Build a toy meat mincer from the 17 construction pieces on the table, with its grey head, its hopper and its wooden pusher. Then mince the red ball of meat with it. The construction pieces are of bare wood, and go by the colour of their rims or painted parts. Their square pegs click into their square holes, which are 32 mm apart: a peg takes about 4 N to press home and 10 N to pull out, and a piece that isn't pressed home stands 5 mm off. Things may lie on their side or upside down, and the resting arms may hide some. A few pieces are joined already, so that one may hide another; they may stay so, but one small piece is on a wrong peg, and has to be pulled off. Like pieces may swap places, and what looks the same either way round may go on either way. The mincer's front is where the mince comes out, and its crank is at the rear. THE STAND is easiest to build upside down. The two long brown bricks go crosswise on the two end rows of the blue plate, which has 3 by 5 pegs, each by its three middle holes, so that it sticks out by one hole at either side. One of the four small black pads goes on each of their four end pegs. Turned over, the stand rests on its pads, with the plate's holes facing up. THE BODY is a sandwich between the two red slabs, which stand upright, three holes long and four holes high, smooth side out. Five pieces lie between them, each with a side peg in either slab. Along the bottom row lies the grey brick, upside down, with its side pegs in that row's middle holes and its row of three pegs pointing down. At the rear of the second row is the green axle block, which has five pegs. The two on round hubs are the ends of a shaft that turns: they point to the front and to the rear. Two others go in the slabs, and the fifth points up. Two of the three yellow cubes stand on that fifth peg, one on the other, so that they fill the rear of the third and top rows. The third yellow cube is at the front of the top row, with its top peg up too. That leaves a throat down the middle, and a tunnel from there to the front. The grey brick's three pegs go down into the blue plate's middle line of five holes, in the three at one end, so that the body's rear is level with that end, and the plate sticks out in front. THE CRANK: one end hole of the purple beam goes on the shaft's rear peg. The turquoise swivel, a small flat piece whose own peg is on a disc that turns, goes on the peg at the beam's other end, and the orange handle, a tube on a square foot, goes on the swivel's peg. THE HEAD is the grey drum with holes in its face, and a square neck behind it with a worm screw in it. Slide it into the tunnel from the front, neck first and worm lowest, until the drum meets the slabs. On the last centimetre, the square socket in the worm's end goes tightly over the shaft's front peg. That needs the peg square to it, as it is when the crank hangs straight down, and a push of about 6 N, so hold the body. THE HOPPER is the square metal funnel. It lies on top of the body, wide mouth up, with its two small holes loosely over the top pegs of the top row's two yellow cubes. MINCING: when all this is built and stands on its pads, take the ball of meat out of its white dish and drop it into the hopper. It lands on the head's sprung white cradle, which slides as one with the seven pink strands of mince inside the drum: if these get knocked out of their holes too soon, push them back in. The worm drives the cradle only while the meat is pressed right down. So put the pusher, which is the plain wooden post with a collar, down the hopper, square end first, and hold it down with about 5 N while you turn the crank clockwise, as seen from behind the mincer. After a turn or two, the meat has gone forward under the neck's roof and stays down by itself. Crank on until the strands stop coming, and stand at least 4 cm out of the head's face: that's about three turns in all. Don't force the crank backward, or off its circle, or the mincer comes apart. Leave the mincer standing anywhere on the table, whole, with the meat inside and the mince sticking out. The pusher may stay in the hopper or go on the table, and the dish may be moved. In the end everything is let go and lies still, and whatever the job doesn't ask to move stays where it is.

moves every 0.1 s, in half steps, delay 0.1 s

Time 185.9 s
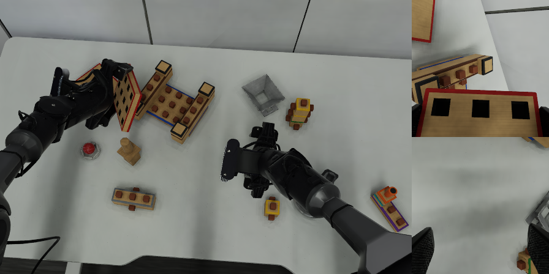C566 R527714332483588544515458590081 L452697369536564568538423552095

R540528448471502485500 L427526486504482526490
R535524447469502487500 L426532478500484526490
R535522443467500487500 L425536470498486528490
R533522441467500487500 L429538466496488526490
R534518431463498487500 L421528475498484528490
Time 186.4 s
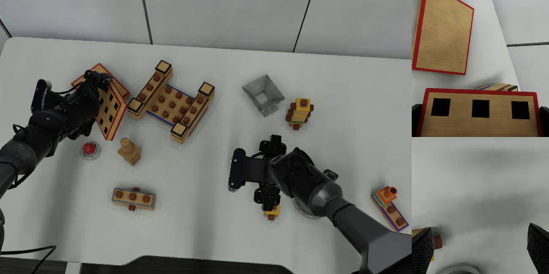C566 R533718323491596528513473596081 L440702366520568571543429556095

R535516421457498488500 L416518485503480532490
R532530427459498490500 L416522477501480534490
R524544436465498493500 L416532463495484535490
R518550450473498494500 L426536456491486529490
R513542463480498496500 L427538450489486529490
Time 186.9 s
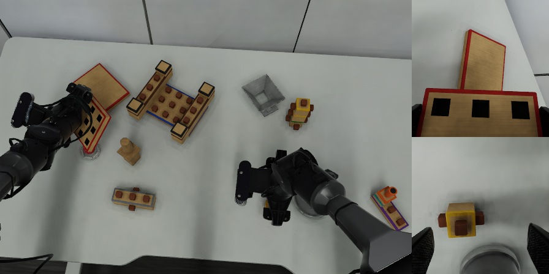C566 R538723311497600506510494599081 L424708360498571571550440562095

R510528473486500497500 L427538448489486529490
R509516483490500499500 L431534452488488527490
R509514485492500499500 L431534448487488529490
R507514485492500499500 L431534444487490531490
R507514483492500499500 L435532446487490529490
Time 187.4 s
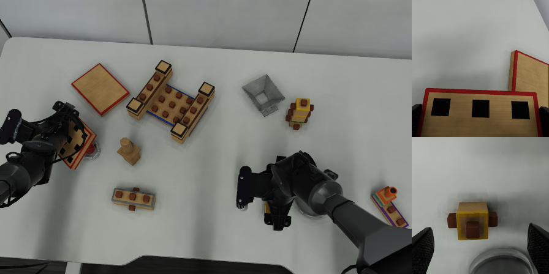C566 R539725310498600503510497599081 L414714352482574565554452569095

R505512488494500499500 L435530442484490527490
R505506492 L434530438483490530490
R502502496 L441530441482492528490
L440530435482490528490
L440532429479492530490
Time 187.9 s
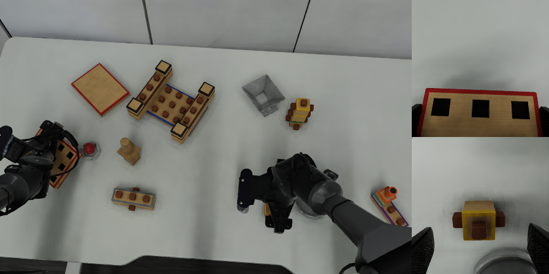C566 R539726308498600501510499600081 L402720341465575556556469577095

L446530435480492526490
L446530433478494528490
L450528434478494526490
L452526436476496526490
L464518453482498520490
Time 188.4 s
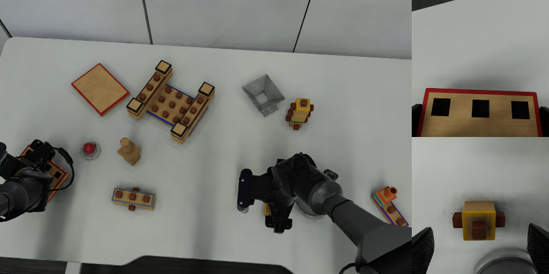C566 R539726308498600501510499600081 L394724330453575546556485582095

L475524464487498515490
L481532472491498511490
L484534475491498509490
L486530479493500509490
L486524481495500508490
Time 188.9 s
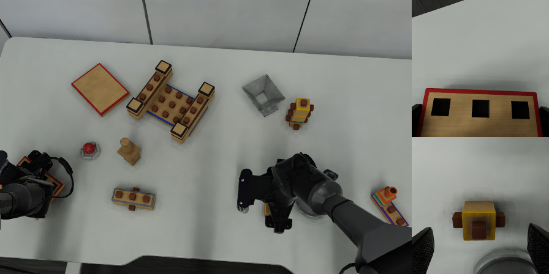C566 R539726308498600501510499600081 L391730326448575541556494583095

L486522481495500507490
L488522483495500507490
L488522481495500507490
L488518481495500507490
L490512483497500506490
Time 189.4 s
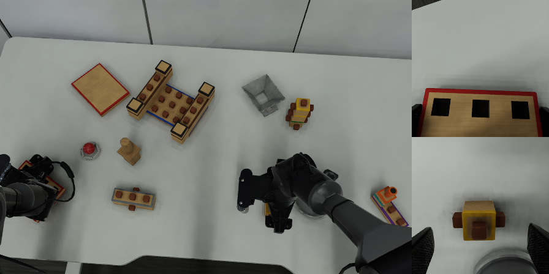C566 R539726308498600501510499600081 L390733325446574540556496583095

L492512483494500505490
L492510483494500505490
L494510482494500505490
L494510482494500505490
L494510482494500503490
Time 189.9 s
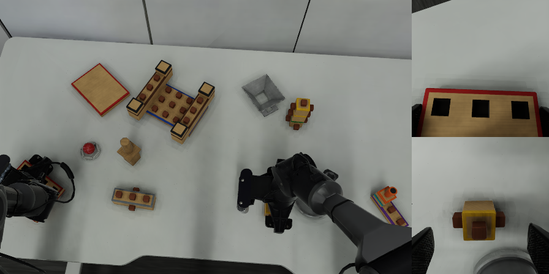C566 R539726308498600501510499600081 L389733325445573540556496583095

L497510484
L499508488
L499508490
L499506492
L499506494
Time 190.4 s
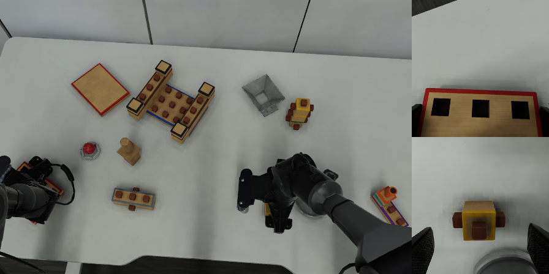C566 R539726308498600501510499600081 L389733325445573540557498582095

L500504496
R502512500 L500506498
R502524500 L500508502498500500490
R500532500 L500508502
R498530502 L502508500
R498524504 L504508500
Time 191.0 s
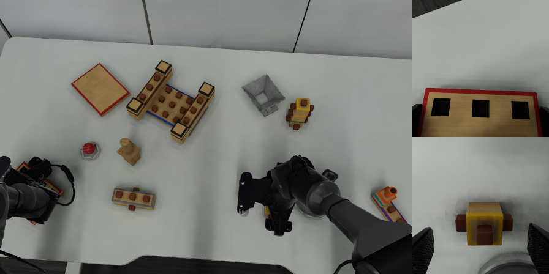C566 R540730307499600499510501600081 L388733324444572540557499582095

R499514506 L504508500
R499514506 L504508500
R499516506 L504508500
R498518504 L504508500
R498518504 L504508500
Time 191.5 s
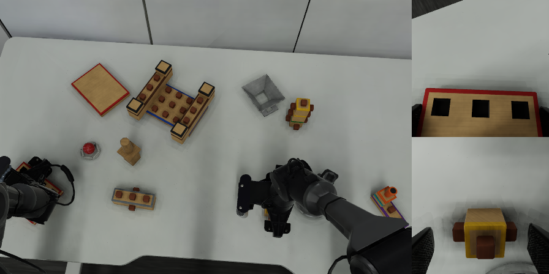C566 R540734307499600499510501600080 L388733324444572540557499582095

R498512504 L504508500
R498506504 L504508500
R498502504 L504508500
R498502504 L504508500
R498502504500500500460 L504508500
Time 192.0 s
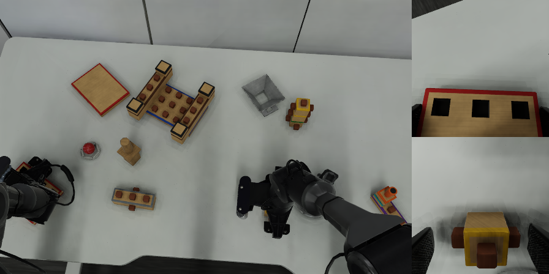C566 R540735307498600499509501600080 L388733324444572540557499582095

R498502504500500500460 L504508500
R500500504500500500460 L504508500
R498498504500500500460 L504508500
R498498504500500500460 L504508500
R498498504500500500460 L504508500
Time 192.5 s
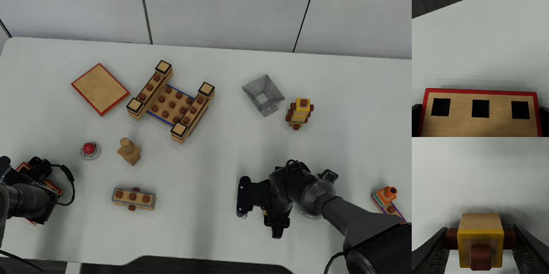C566 R540736307499600499509501600053 L388733324444572540557499582095

R498498504 L504508500
L504508500
L504508500
L504508500
L504508500
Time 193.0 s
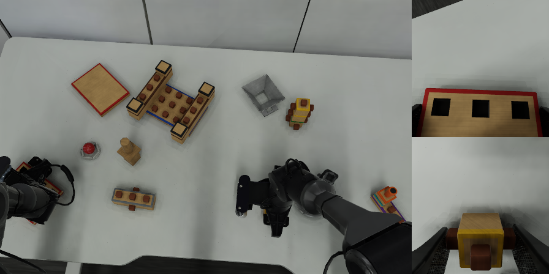C566 R539735308498600500509501600053 L388733324444572540557499582095

L504508500
L504508500
L504508500
R500484500 L504508500498502496514
R500466500 L504508500498502496505
R490446497499508508490 L511484493500502498500
R478432496497514516490 L520450496506504501500
R467442495496518522490 L522422496514506505460
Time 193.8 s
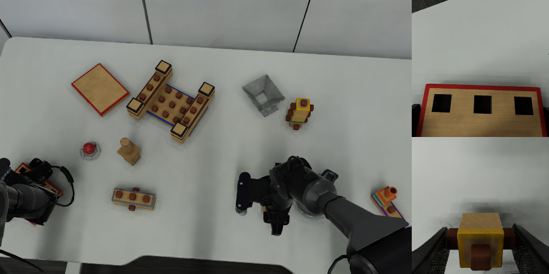C566 R538731308497600499512501599053 L388734323445574539556499583099

R463456495496518524490 L516404505525510510460
R463468495496518524490 L513400509529512511460
R462468497496518526490 L511394513535512515460
R458466502496520528490 L509388515538512517460
R462466503498518524490 L507398515535512515490
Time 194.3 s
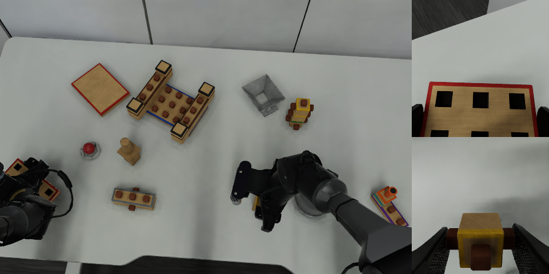C566 R531724308481598498525507597053 L392719321445566551560489580095

R462464503498518526490 L509396515535512515490
R460460506498518528490 L514394517537514515490
R464464507498516526490 L514400517535514515490
R463460509500516526490 L513398515537514515490
R463456513500518528490 L517392515539514515490
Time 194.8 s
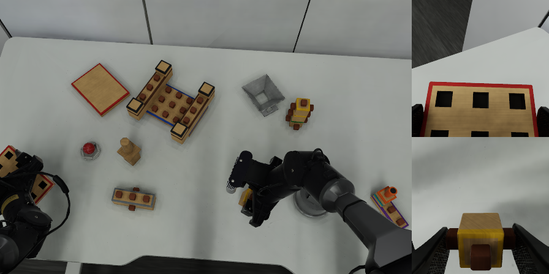C566 R523718309463593500537515592053 L394701322446549568566475571095

R467458513500516524490 L515398515537514515490
R465454517502518526490 L517396511537512515490
R465450517502518528490 L519392508539514513490
R469452517502516526490 L519398506537512511490
R466444521503518530490 L520386502541514512490
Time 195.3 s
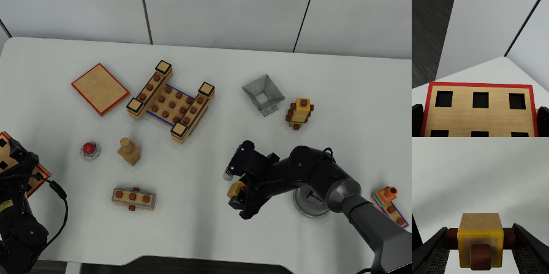C566 R516710312448585505545523586053 L398685323450530581573464559095

R464436525503520534490 L526372496545514514490
R463424531503524538490 L527358490552516516490
R463418535504526540490 L529354483554516515490
R474438526504518528490 L526362480551514514490
R487462515503508516490 L526370476547512512490
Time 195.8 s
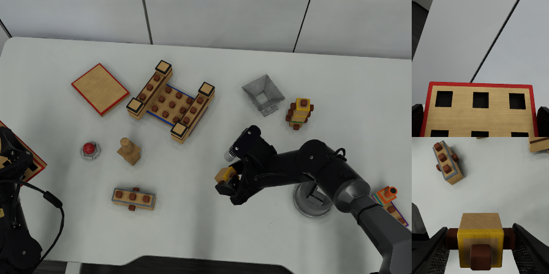C566 R509699317432572513552535578053 L403665321458504591580454539095

R497480506505502506490 L522386476541510510490
R500486504 L522386472541510510490
R500488504 L523382468543512510490
R500488504 L521388468541510508490
R500490502 L527388465543512510490
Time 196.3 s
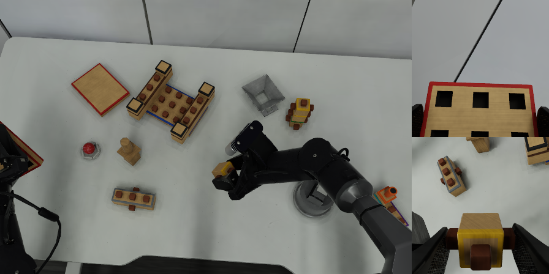C566 R508697318431571515552535578053 L408651317466484593585452523095

R498494502 L531386459543514512490
L527398461539512513490
L539404462538514517490
L553410463536518521490
L543424468532514517490
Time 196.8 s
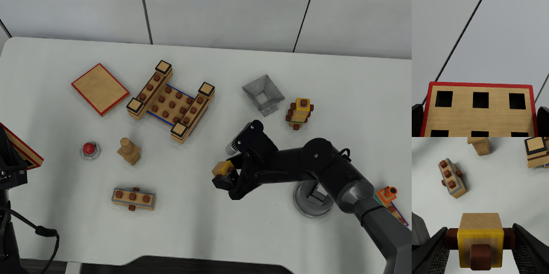C566 R508696318430570515552534578053 L415637312479464591590456504095

L552438473526516522490
L566450476522518526490
L557460481518516522490
L561476487514516525490
L570492492509516529490
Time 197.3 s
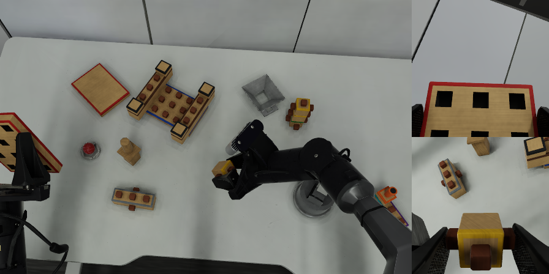C566 R508696318430570516552534578053 L428631310499452588595472486095

L566496494506514526490
L570504496506514528490
L570510496507514530490
L564506494506512528490
L566510494504514528490
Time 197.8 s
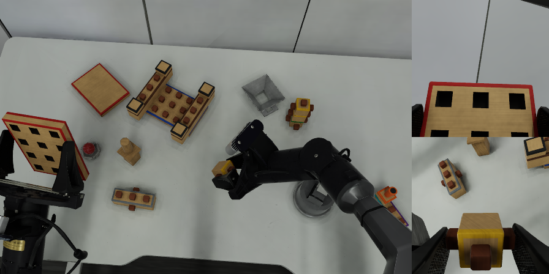C566 R508696318430570516552534578053 L443637311519457588596491475095

L570516494505514530490
L564518494504512528490
L568524494502514528490
L568526494502514528490
L562524495504512526490
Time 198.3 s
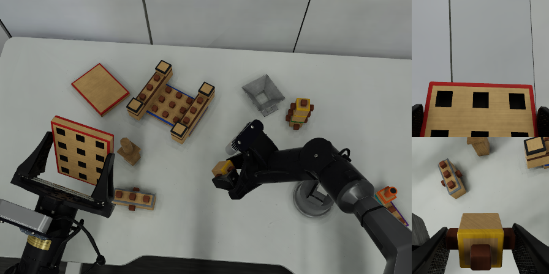C566 R508696318430570516552534578053 L455645312534465588594508467095

L562528493504514526490
L563530490504514528490
L559526491504514526490
L559528491504514526490
L561536491504514526490
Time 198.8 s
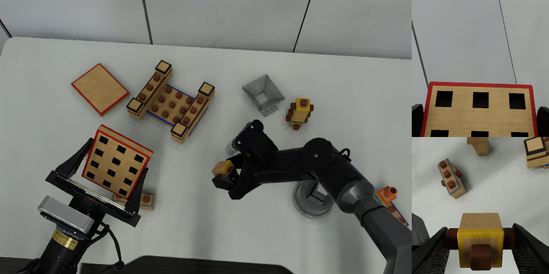C566 R508696318430570516552534578053 L469658312549480585586527457095

L561536489504514524490
L559536489504514524490
L557534489506514524490
L557532489506514524490
L559534491506514524490
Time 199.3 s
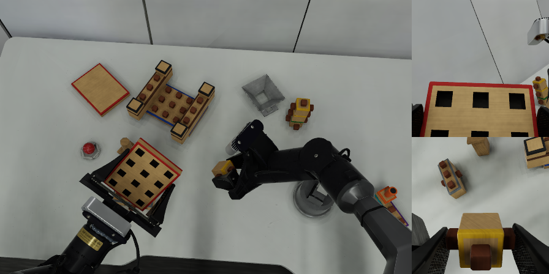C566 R508696318430570516552534578053 L479672311558496581575541448095

L562534493506514522490
L566534494506514522490
L550510496509512511490
L548512496509510509490
L550522498507512511490
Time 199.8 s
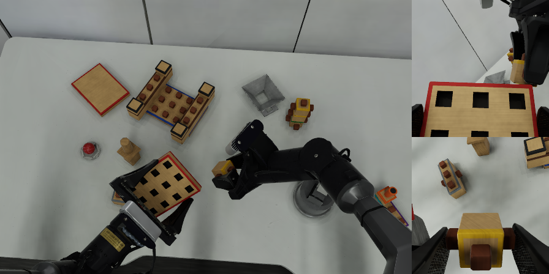C566 R508696318430570516552534578053 L487686310564511576562552441095

L554526499507512513490
L548512498509510509490
L549500504510508503490
L547492510510508499490
L545484514510506497490
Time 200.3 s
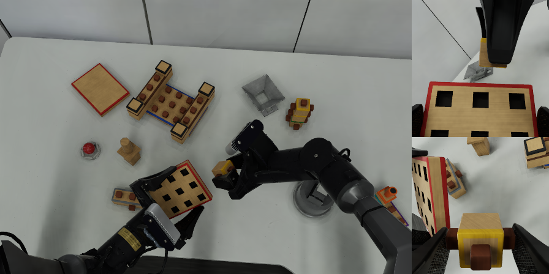C566 R508696318430570516552534578053 L495697310566522572551557436095

L543478512512506497490
L537478511512504495490
L533480509510504497490
L529478509510504495490
L529474509510504495490
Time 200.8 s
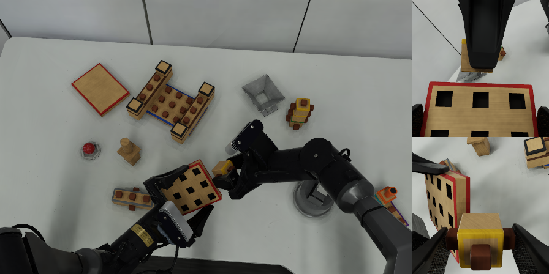C566 R508696318430570516552534578053 L499699311566523571549559436095

L531476509510504495490
L527474510510504495490
L523472506510504495490
L518470504509504493490
L516468505509502493490
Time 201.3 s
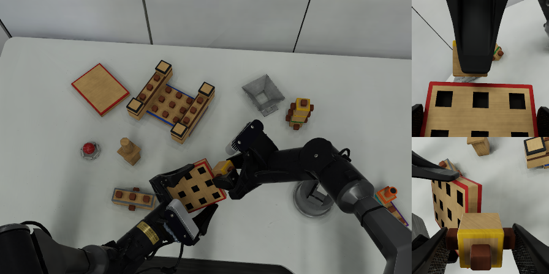C566 R508696318430570516552534578053 L501701312567524571547559435095

L516468505509502493490
L516466505509502493490
L512470503507502493490
L508478501505502493490
L506482499504502496490
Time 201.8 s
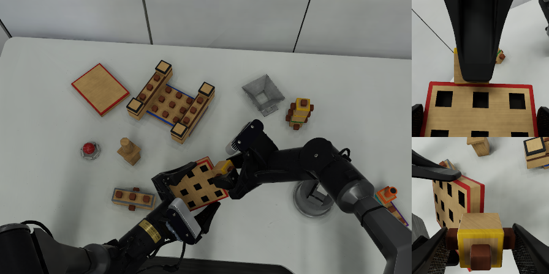C566 R508696318430570516552534578053 L502699313567522571548560436095

L506482499504500496490
L506484499
L506486499
R502504498 L506488499
R502504498 L504490500
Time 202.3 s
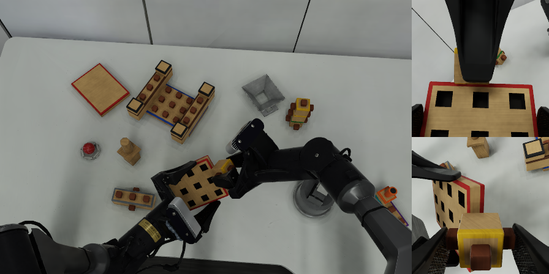C566 R508695319430569516552534579053 L502699313567522571548560436095

R502504498 L504490500
R502504498 L504492498
R502504498 L504492500
R500504498 L504492500
R500504498 L504492498
R502504498 L504494500
R502504500 L502494500
R500504500 L512488505504502498490
L521484510
L529480515506500495490
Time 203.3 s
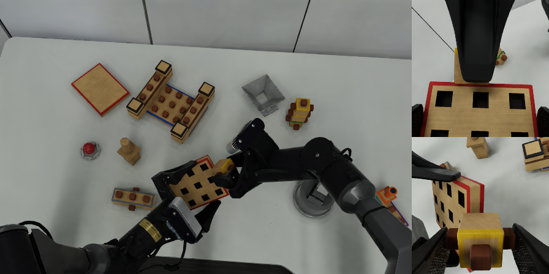C566 R509695319430569517552534578053 L503699314567522571548560437095

R498504496 L536478519505500493490
R493504493 L529478513505502493490
R489504487 L531474511505504492490
R484504483496494500490 L533472509507504491490
R482504479496492500490 L535470511507504491490
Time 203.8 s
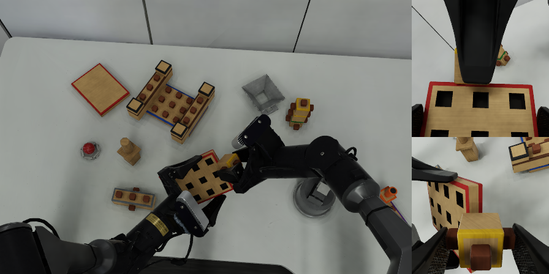C566 R511695322431570521556531577053 L505698316565522572549561437095

R480504476494492503490 L533470507507504491490
R478504474494490503490 L533468505507504489490
R475504470492490503490 L535466505509504489490
R473506468492488503490 L537464507509506489490
R471506466490488503490 L541462506509506489490
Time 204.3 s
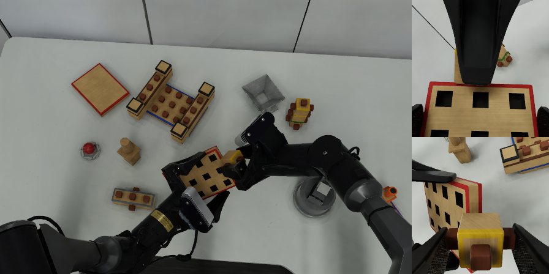C566 R513695324433570524558529576053 L507698318564522573549561438095

R469506465490488503490 L536462503509506489490
R467506463490486503490 L534464499509506489490
R466506461490486503490 L532464495509508489490
R466506461490486503490 L532464495509508489490
R466508461488486505490 L530464495509508489490
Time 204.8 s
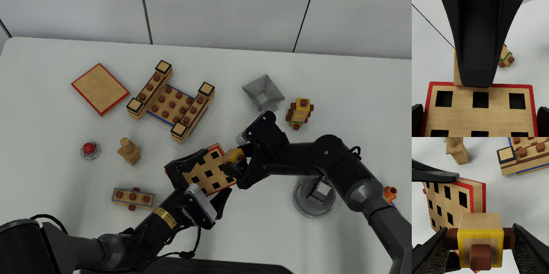C566 R513695324433570525558528576053 L508698320563523574550562439095

R466508461488486505490 L530464493509508489490
R466506461488486503490 L530464493509508489490
R466508459488486503490 L530464493509508489490
R466506461488486505490 L530464493509508489490
R466506461490486505490 L530464493509508489490
R466508459488486503490 L530464493509508489490
R466508459488486503490 L532464493509508489490
R466506461488486505490 L530464493507508489490
R466506461488486505490 L530464493507508487490
R466508461488486503490 L530464493507508487490
R466508459488486503490 L530464493507508487490
R466506459488486505490 L530464493507508487490
R466508461488486505490 L530464493507508487490
R466508461488486503490 L530464493507508487490
R466508459488486503490 L530464493507508487490
R466506459488486505490 L522474494505506492490
R466508461488486505490 L514486497504504496490
R466508461488486503490 L508496497500502498490
R466506459488486503490 L500506498498500502490
R466508461488488505490 L502504498
R469506463488488505490 L504504496
R473506464490488503490 L504502496
R475508466488490503490 L504502496
R475508466488490503490 L506502495
R475506466490490505490 L495500486
R475506466490490503490 L488498479
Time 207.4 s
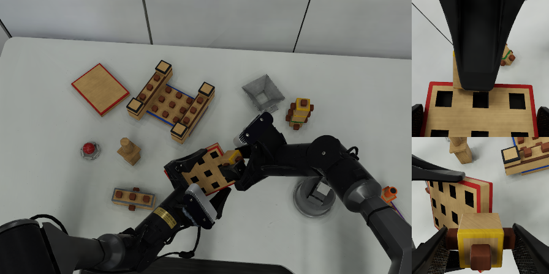C566 R512695323432570524557529577053 L507699320563523574549562439095

R475508466490490503490 L488498477
R479508472490492503490 L488494479500504496490
R484508477492494503490 L490492479503506494490
R488508481492494503490 L490490479503508492490
R491508485494496501490 L490490479503508490490
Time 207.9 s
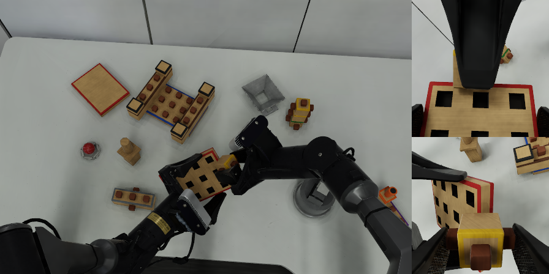C566 R509694320430569519553532578053 L504698317564523574549562439095

R495510490 L490488479505508490490
R495510494 L490486481505508490490
R498510496 L493484485505506492490
R500510498 L495486488505504493490
R500508500 L497486492505504493490
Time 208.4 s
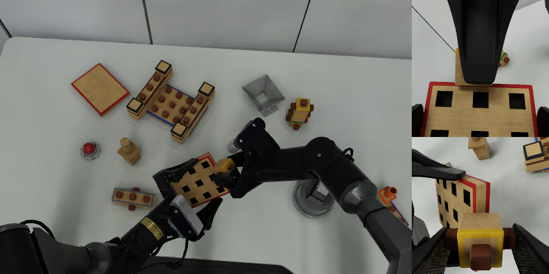C566 R508694318429569516551534579053 L503698314566520572549560437095

R500508500 L499486494505504493490
R500508500 L499486494505502493490
R500508500 L499486494505502493490
R500506502 L500484496505502493490
R500506502 L500484498505502493490
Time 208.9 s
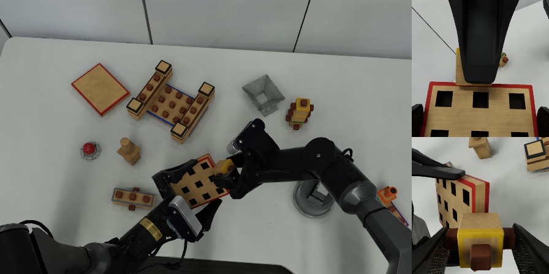C566 R508695318429569516551534579053 L503698314567521571549560437095

R500506502 L502484500508500495490
R500504504 L502484500508500495490
R500504504 L502482502508500495490
R500504504 L502482502508500495490
R500504504 L515478507508500495490
R500504504 L527474514508498495490
R500504504 L527474514508498495490
L533474515506500495490
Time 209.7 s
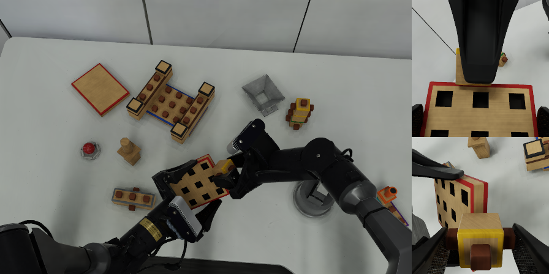C566 R509695319430569517552534578053 L503698314567521572549560437095

R498504496 L539470515505500493490
R495502494 L543470514505502493490
R491502491 L539470511505502493490
R489502487496496500490 L539470507503504492490
R486502483494494503490 L541468506503504492490
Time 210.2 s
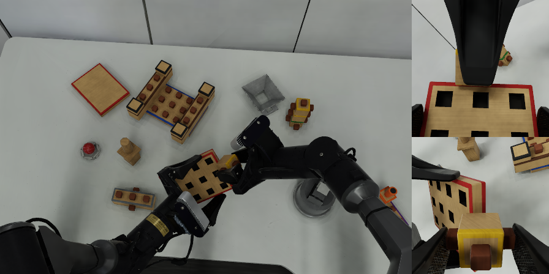C566 R511695321431569521555532577053 L505698317564521573549562439095

R484502481494494503490 L545466506503506492490
R482502479494492503490 L547466506503506492490
R480502476494492503490 L549464506501506492490
R478504474494490503490 L547466504501506492490
R475504472492490503490 L544468500501508492490
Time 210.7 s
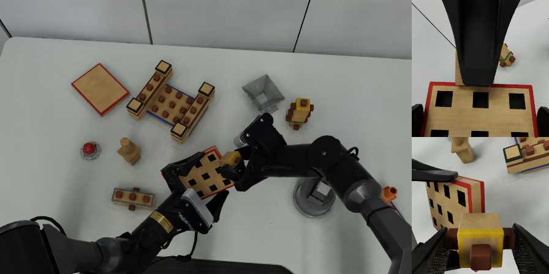C566 R512695323432569524557530576053 L506698319563521575550563441095

R475506468492488503490 L542470496499508492490
R473506466490488503490 L542468494499508492490
R473506466490488503490 L540470494499508492490
R473506466490488503490 L542470494499510490490
R473506464490486503490 L541470492499510490490
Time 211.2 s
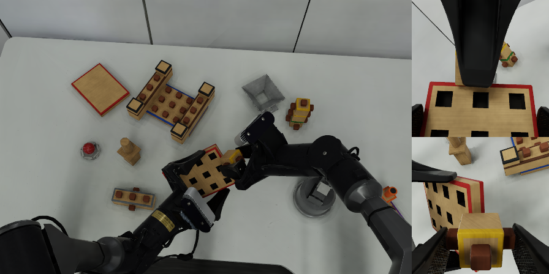C566 R513694324432569524558530576053 L507698319563520575550563441095

R473506464490486503490 L539470492499510490490
R473506464490486503490 L540470494499510490490
R473506464490488503490 L540470494499510490490
R473506464490488503490 L540470494499510490490
R473506464490488503490 L539470492499510490490
R473506464490486503490 L539470492499510490490
R473506464490486503490 L539470492499510490490
R473506464490486503490 L540470494499510490490
R473506464490488503490 L540470494499510490490
R473506464490488503490 L539470492499510490490
R473506464490486503490 L539470492499510490490
R473506464490486503490 L540470494499510490490
R473506464490486503490 L530480495497506494490
R473506464490488503490 L518490496498504496490
R473506464490488503490 L508498499498502500490
R473506464490488503490 L498506500498500502490
R473506466490488503490 L500506502
R475506466490488503490 L504504502
R479506468492488503490 L506504503
